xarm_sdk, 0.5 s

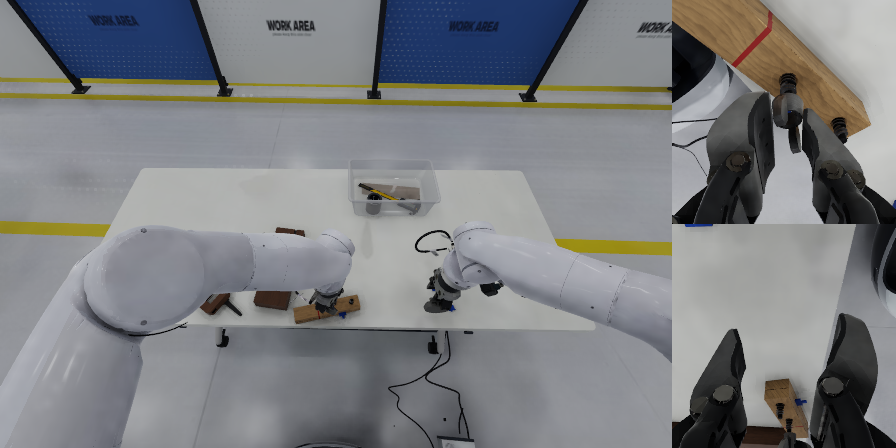R 430 -224 89, 0 7 -100, -100 -2 -1, 53. L 421 40 68, 0 0 -100, 87 -50 0, 17. Camera 174 14 808, 56 2 -83, 3 -100 -1
right.set_servo_cartesian([429.9, -224.3, 89.4, -179.7, 4.2, -89.0])
right.set_gripper_position(381)
left.set_servo_cartesian([421.5, 40.1, 68.4, -179.8, 0.1, 60.3])
left.set_gripper_position(120)

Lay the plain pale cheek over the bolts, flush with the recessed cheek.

right.set_servo_cartesian([430.0, -224.0, 89.4, -179.7, 4.1, -89.0])
right.set_gripper_position(385)
left.set_servo_cartesian([422.4, 40.5, 54.8, -179.6, 0.0, 60.1])
left.set_gripper_position(0)
